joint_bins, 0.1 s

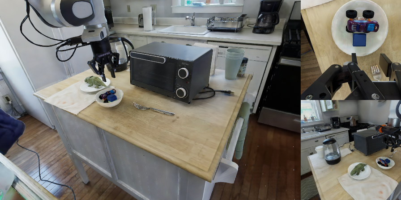R joints -8 2 3 -137 -3 140 103, 502 -42 146, 2 -2 -100, 97 -24 3, 43. Camera 26 -559 442, 71 46 -53, 51 -86 -6

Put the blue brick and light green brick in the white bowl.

128 128 128 128 128 128 128 123
